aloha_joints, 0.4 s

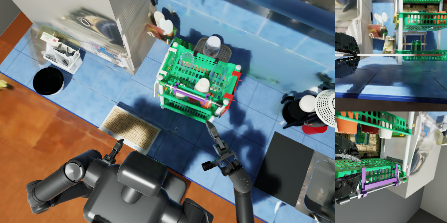R joints 10 -62 8 -115 47 -26 -27, 430 -144 382, 55 80 24, -24 -12 96, 26. L joints 61 30 -20 -111 -66 26 50, 170 252 86, 99 -2 -10, -10 -2 -99, 4. Camera 124 -81 1435, 24 12 -96, 46 -89 0
[1.059, 0.524, -0.347, -1.933, -1.158, 0.447, 0.874, 0.04, 0.168, -1.077, 0.139, -2.008, 0.815, -0.460, -0.476, 0.27]

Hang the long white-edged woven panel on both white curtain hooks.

[1.136, 0.683, -0.255, -2.175, -1.121, 0.449, 0.622, 0.00, 0.000, -0.858, 0.406, -1.777, 1.030, -0.561, -0.611, 0.28]
